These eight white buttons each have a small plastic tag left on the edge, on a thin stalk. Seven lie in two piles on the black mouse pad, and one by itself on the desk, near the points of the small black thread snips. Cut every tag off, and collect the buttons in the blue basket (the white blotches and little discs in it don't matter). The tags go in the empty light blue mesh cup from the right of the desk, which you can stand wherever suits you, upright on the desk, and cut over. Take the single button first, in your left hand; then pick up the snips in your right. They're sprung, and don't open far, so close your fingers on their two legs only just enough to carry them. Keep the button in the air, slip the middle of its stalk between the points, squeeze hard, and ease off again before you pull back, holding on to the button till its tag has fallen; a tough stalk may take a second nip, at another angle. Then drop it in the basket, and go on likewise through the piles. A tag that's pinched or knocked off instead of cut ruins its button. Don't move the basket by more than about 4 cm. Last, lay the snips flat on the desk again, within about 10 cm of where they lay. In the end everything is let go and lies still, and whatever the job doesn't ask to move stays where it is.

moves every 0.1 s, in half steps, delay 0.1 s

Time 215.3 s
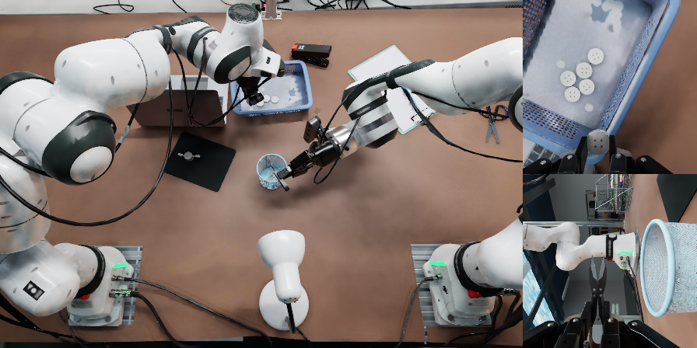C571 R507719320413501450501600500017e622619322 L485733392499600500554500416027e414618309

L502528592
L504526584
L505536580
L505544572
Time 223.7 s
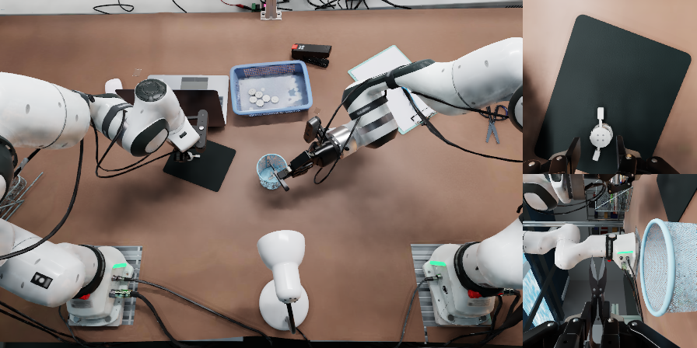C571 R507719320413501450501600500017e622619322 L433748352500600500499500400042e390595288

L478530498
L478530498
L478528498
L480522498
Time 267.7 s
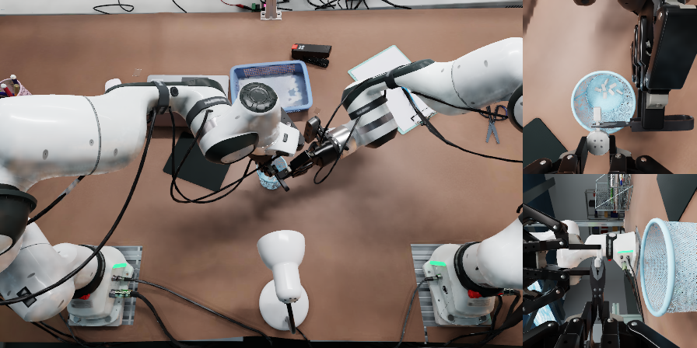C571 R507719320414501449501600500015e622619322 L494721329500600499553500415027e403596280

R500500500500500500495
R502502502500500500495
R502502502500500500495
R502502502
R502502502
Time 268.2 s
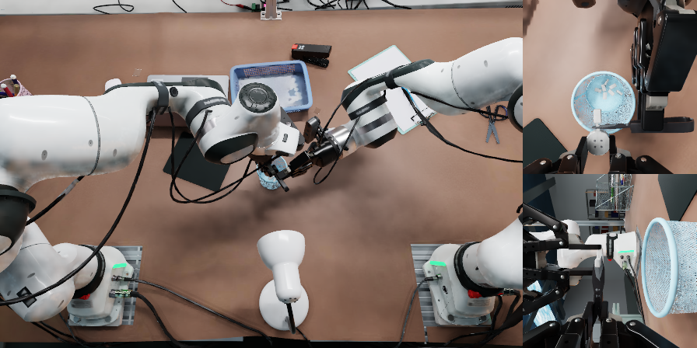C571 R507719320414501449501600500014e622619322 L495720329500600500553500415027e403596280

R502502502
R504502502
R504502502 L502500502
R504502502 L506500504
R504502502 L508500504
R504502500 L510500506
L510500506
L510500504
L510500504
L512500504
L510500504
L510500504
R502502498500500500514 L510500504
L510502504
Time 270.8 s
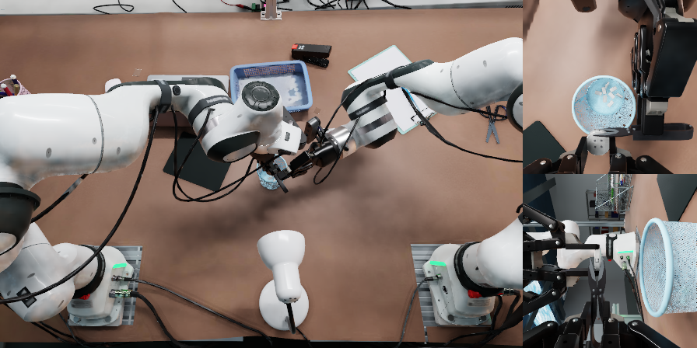C571 R507720320414501450501600500017e622619322 L496721330500600500553500415027e404597281

hold
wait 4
R524500510 L492498504
R548500525 L484498508
R571500541500498500500 L476498520
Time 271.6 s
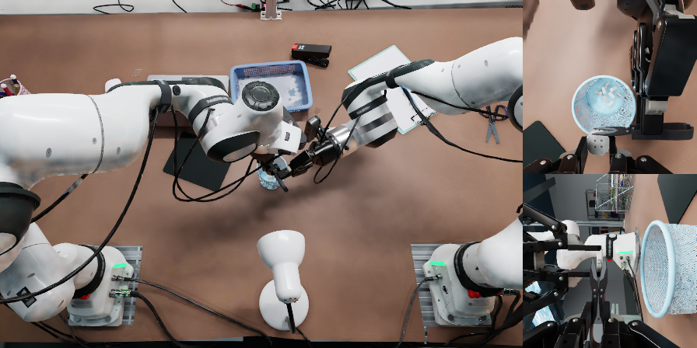C571 R508720321414502450501600501017e623619322 L496721330500600500553500415027e404597281

R587498554500498500500 L467498531
R579494549 L467498533
R567494543510490498494 L465500553
R553494537520482496494 L465504571
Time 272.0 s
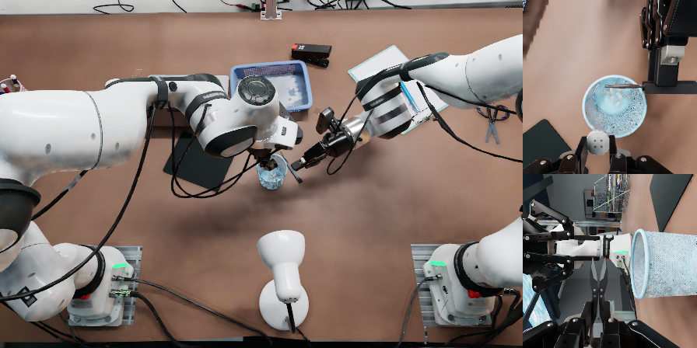C571 R519721328414504449502600503017e627618322 L493721334500600500555500416027e403597281

R535494529520480496494 L471504567498506500490
R529492535524478496500 L493510576498506498490
R529494539526476494500 L516518582498506498490
R527498537522478494500 L529522575498506498490
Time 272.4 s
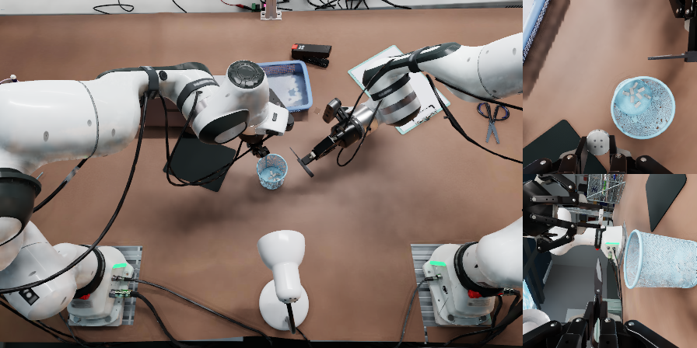C571 R526721332419513443504599516012e629615320 L489721343500600500555500417027e403597284

R529500541524476494500 L536530583498506500490
R531502543526474494500 L540532589498506500490
R527504537524476494500 L536530583498506500490
R527504541524476494500 L536528587498506500490
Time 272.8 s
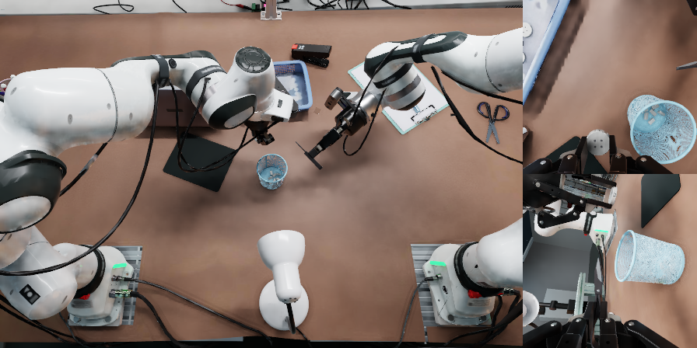C571 R531721338426524437505595531012e629614319 L493723354500600501555501417027e408602290

R531504541526474492500 L538528591498506500490
R527504537524476494500 L534524583498506500490
R529504539526476494500 L536526589498506498490
R533504541528474495500 L538526593498506498490
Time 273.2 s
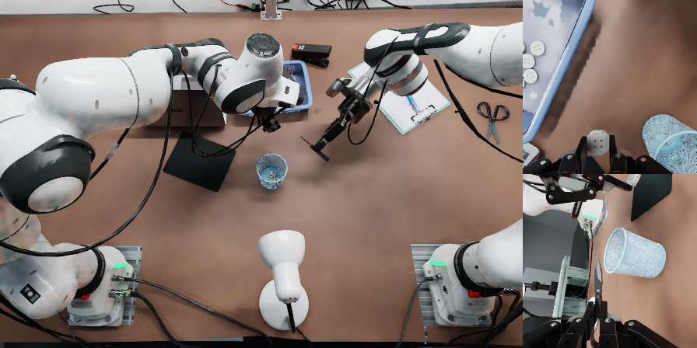C571 R536721343435537434505589545012e628613318 L497726365499600501555501417027e413608298

R531506537524474496500 L534524585498506498490
R531506541526474496500 L536526589498506498490
R533506541528472497500 L538528593498506498490
R531508537526474496500 L536526585498506498490
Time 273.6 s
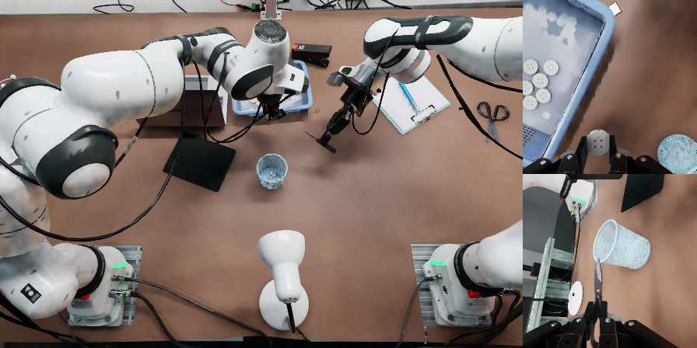C571 R541721349444549433503582557012e627612316 L501729376499600500555501417027e417616304

R533508539528472497500 L538526591498506498490
R535508541530472497500 L540528595498506498490
R531508539526474496500 L538526587498506498490
R533512543528474497500 L540530593502506494490
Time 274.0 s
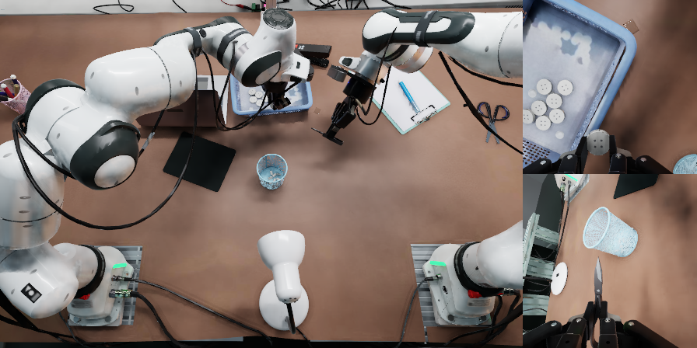C571 R546721354454560435499573568012e626610315 L505732387499600500555501417027e422627310

R535516547530472497500 L542536597506506490490
R531516543528474497500 L536534587508506488490
R533520547532472495500 L533544579508506488490
R539522553536468495500 L531550573510508486490
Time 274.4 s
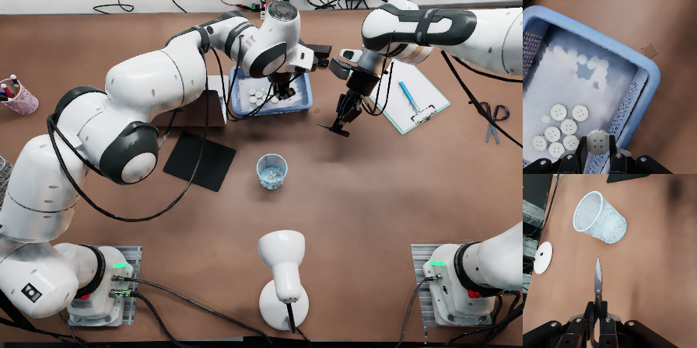C571 R552722360463571440492562578012e626609313 L509736398501600502555501417027e425638316

R543528557540464493500 L529560565512508486490
R545530559540464493500 L527568557512506486490
R545536557540464491500 L521570546510506488490
R547540553540462491500 L517568538508506490490
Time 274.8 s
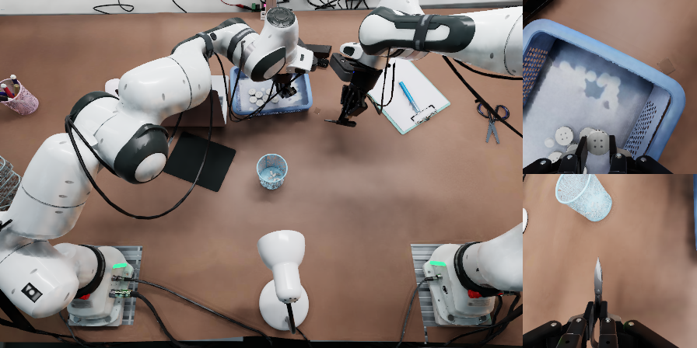C571 R558725368475584451482546587012e625607311 L512745404505600507555503417027e427647318

R547548547540462491500 L513546532506506492490
R549552541540462491500 L509524528504506492490
R549554537540462491500 L510506524504506494490
R551554535540462489500 L508498524504506494490
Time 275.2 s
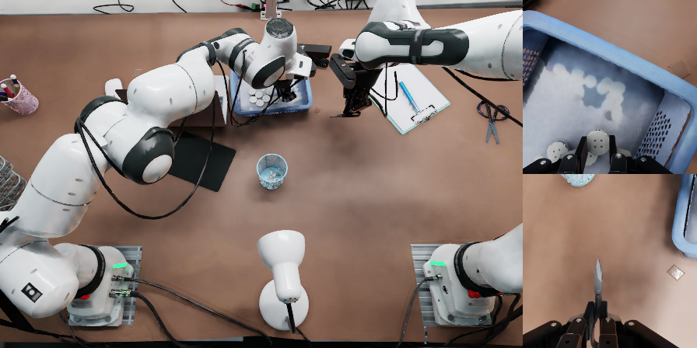C571 R564730377486594468469527591012e623606309 L513752406507599508555503417027e428652319

R551554533540462489500 L508496522504506494490
R549554533540462489500 L506500518502506494490
R545556529538464489500 L504504516502504496490
R544560525536466489500 L504506510
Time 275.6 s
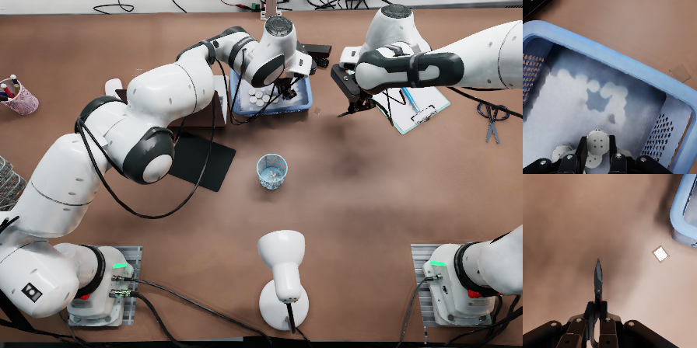C571 R570738384495599488455508589012e623605307 L513751408508599509554504416027e427652320

R534562515522476492500 L506506504
R526562504510484494500 L506504500
R518546502502490496500 L506500496
R510548506500492496500 L504498496
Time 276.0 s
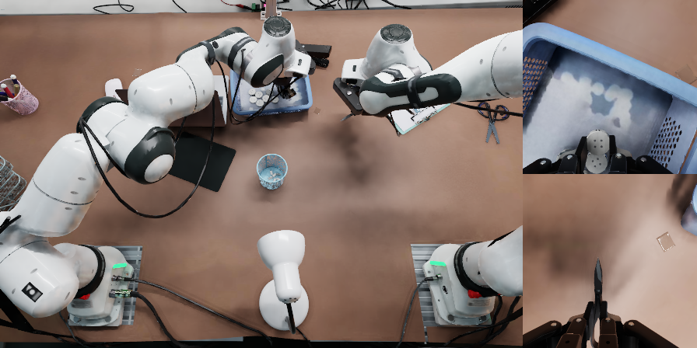C571 R574744386498600501446499584012e622605307 L513752409508599510553504415027e427654320

R506552506500494498500 L504496494
R504556506500494498500 L504496494
R504552504498494496500 L502498494
R504550504498494496500 L500498496
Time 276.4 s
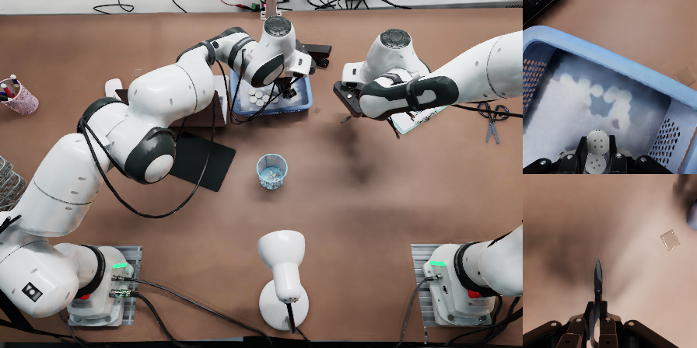C571 R574748386498600501446498584012e622606308 L514752409509599510553504415027e427654320

R504546504498496496500
R504540506
R504538508
R504538508
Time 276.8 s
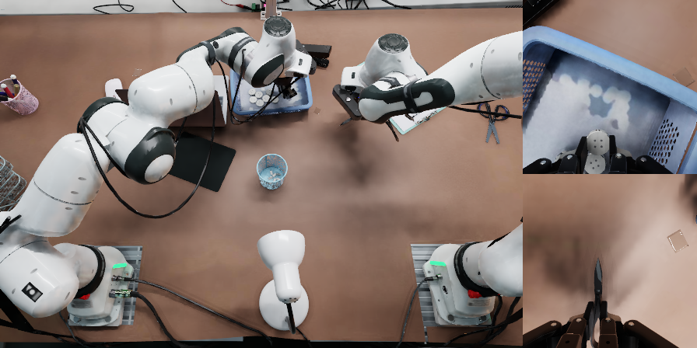C571 R574751386498600501445498584012e621608310 L514752409509599510553503415027e427654320

R502538508
R502540508
R502536508
R502532508
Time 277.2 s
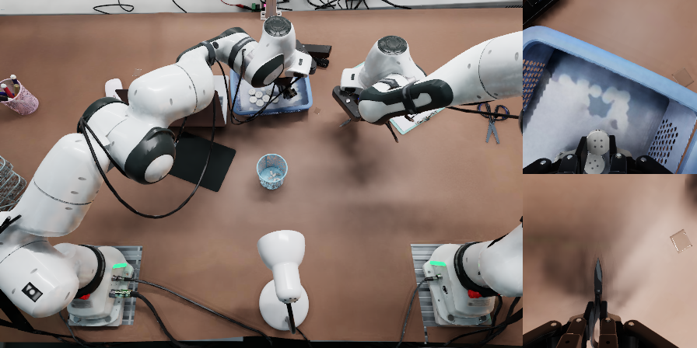C571 R574753386498600501445498583012e621608311 L514752409509599510553503415027e427654320

R502530510
R502526510
R500524510
R498518510
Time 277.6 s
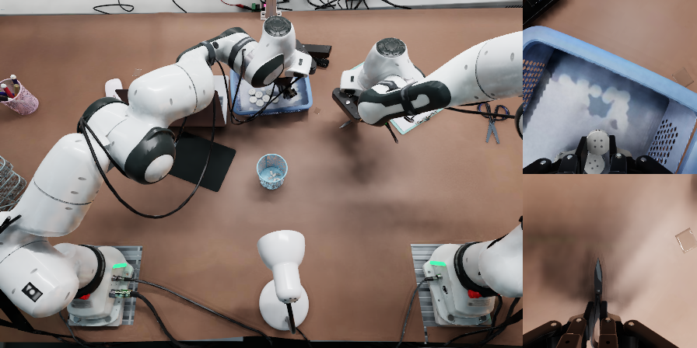C571 R575755386499600501444499583012e620609312 L514752409509599509553503415027e427654320

R498510508
R498510508
R498510508
R498510508
R498510508
R498510508
R498510508
R498510508
R498510508
R498510506
R498510506
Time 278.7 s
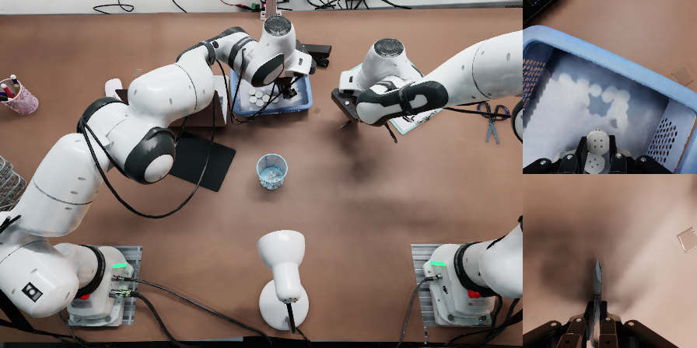C571 R575755386500600501444499583012e619610312 L514752409509599509553503415027e427654320

R498510506
R498508506500500500533 L498500500500500500516
R498506506500500500533 L498498500500500500516
R500504506500500500531 L498496500500500500516
R500498502500502500517 L500494498500502500511
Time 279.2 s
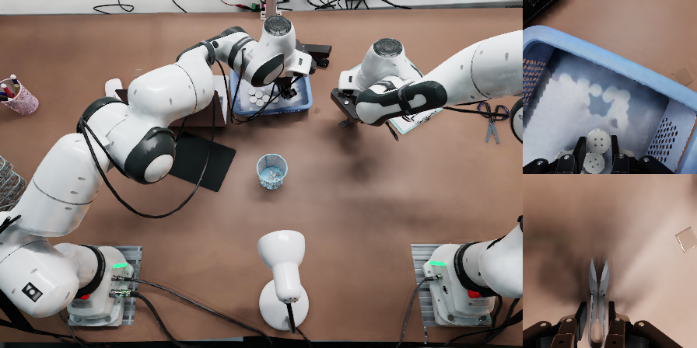C571 R575756387500600501444499583034e619611313 L514752409509599509553503415037e427654320

R502490498 L500494498
R502484496 L498492498
R502464494 L498472498
R502446492 L498454496
